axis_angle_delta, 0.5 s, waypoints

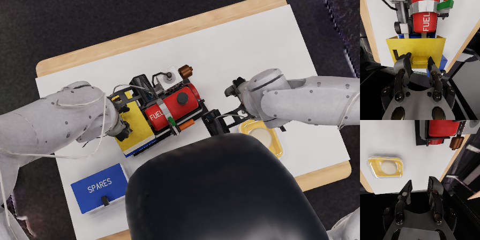R 356 -199 193, 27 7 -96, 93 23 28, 40. L 380 91 197, 5 -21 -98, -97 -24 0, 39. Camera 140 21 1270, 19 -6 -98, -29 -96 0

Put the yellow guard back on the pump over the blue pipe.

right position: 0.0 0.0 0.0; gripper: 4.0
left position: 0.0 0.2 -1.4; rotation: 0.76 -0.64 0.07 0.1; gripper: 0.0
